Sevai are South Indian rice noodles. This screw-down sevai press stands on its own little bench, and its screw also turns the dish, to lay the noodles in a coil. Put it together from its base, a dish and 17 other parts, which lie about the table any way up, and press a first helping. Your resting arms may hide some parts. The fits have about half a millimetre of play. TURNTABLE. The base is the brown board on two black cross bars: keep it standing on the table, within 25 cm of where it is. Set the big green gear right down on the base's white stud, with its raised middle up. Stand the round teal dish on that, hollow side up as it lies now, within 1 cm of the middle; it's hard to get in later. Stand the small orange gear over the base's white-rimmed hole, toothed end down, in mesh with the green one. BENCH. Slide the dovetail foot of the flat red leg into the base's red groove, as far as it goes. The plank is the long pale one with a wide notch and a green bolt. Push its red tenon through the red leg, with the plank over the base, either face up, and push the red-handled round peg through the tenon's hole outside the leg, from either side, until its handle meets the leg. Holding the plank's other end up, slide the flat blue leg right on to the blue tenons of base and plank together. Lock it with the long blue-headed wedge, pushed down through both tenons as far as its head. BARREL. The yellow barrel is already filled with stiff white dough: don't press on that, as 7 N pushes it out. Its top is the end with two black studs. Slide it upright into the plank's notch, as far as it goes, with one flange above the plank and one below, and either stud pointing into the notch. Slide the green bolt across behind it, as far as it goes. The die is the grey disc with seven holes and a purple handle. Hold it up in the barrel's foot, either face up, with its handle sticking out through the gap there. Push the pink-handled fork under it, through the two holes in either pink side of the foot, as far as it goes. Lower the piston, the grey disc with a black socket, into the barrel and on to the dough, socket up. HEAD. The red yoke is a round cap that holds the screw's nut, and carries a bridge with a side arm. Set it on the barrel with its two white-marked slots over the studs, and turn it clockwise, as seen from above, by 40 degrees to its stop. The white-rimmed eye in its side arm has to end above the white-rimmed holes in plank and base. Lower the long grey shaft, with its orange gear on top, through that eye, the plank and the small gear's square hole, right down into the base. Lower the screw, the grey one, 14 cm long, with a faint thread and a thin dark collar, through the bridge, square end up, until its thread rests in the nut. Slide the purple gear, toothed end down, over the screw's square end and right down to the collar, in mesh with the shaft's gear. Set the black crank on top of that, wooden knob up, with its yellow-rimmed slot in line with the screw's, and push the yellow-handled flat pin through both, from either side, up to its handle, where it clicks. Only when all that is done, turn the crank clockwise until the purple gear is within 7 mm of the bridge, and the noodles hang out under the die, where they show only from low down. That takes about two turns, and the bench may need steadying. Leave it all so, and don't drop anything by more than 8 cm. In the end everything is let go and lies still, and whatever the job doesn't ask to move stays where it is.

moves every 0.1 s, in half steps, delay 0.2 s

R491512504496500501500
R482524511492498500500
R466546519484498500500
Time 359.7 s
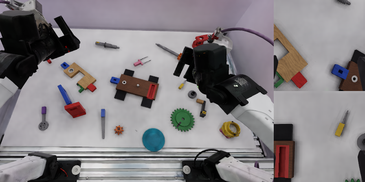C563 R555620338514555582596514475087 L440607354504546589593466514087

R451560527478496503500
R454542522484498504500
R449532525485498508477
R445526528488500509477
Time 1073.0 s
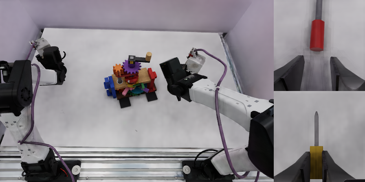C563 R556651345544558569585498447012 L390668380435534568573500569030

R421420447502474491490
R422422449502474491490
R418422452502474493490
R413420456505474495490
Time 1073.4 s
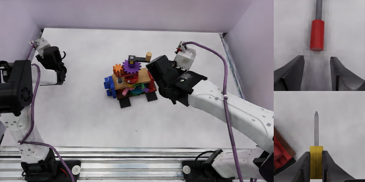C563 R540636338531557577593500463012 L390668380435534568573500569030

R420434460505476495490
R431450463504480493490
R443466469501482489490
R446476472501484487490
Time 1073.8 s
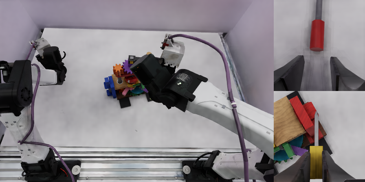C563 R525622332516554583598503479012 L390668380435534568573500569030

R436480475501482487490
R430484474501480487490
R444494481501484487490
R441498488501484489490
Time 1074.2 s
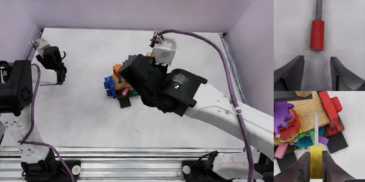C563 R514614327506553585599505490013 L390668380435534568573500569030

R443504494502486491490
R437504495502486493490
R439506494503486495490
R448508496503488495490
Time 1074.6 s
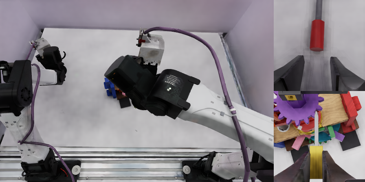C563 R506611325499552586600504498013 L390668380435534568573500569030

R463514509503492495490
R473520517
R481524521501500496490
R485528522
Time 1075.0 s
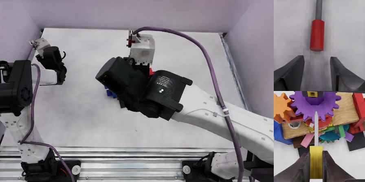C563 R501610324496551586600503504013 L390668380435534568573500569030

R487532524
R490532527
R490532525499502496490
R488534517
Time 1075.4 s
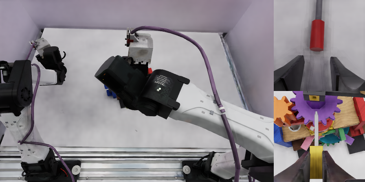C563 R501610326496550586600502503013 L390668380435534568573500569030

R486536512497498495490
R483534508
R485532508
R485532508
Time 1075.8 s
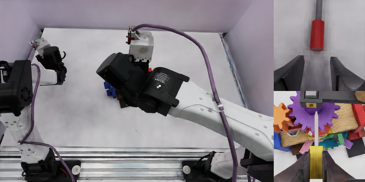C563 R501610327497550587600502502013 L390668380435534568573500569030

R485532506
R487532505
R492528502
R496516501
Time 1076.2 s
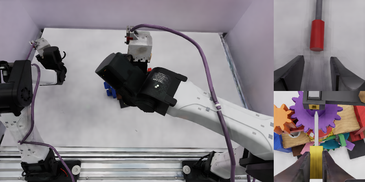C563 R500612328497550587600501503013 L390668380435534568573500569030

hold
R500496500
R502496500
R502496500
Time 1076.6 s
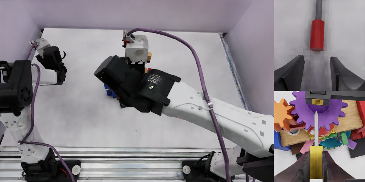C563 R499615328497551586600500503013 L390668380435534568573500569030

R502496500
R502496500
hold
R502496500
R502496500
R502496500
R504498501500506498490
R508500500497510497490
R507500502497512495490
R506500507499514494490
R502498510501514496490
R500494510501514496490
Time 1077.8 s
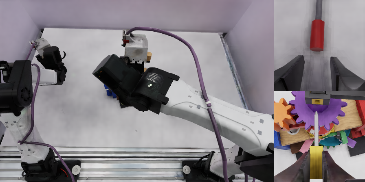C563 R499615328499553585600499502013 L390668380435534568573500569030

R502490510503512497490
R504490509503510497490
R512494505503510497490
R512492505505508497490
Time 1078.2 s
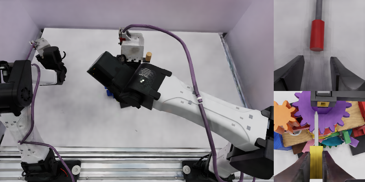C563 R498615329501554584600498500013 L390668380435534568573500569030

R510492506506508499490
R508492506506508499490
R507492504504508499490
R505494503504506499490
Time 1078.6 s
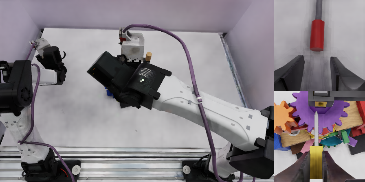C563 R498615329502554584600498498013 L390668380435534568573500569030

R502498501
hold
hold
hold
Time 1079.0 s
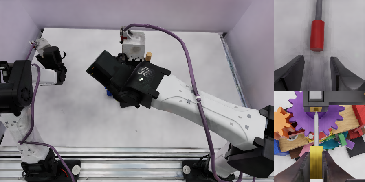C563 R499614330505552585600498495013 L390668380435534568573500569030

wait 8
R499502504
R496500509502498500490
R495500512
R494498516
R497498519
R498498523
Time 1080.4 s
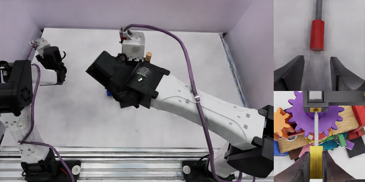C563 R499614331506552585600497495013 L390668380435534568573500569030

R498496523
R496498517
R497498511
R496500507
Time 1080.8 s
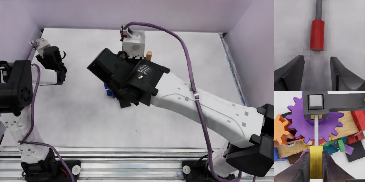C563 R500614333507551586600497494013 L390668380435534568573500569030

R495500505
R495500505
R495500505
R495500505
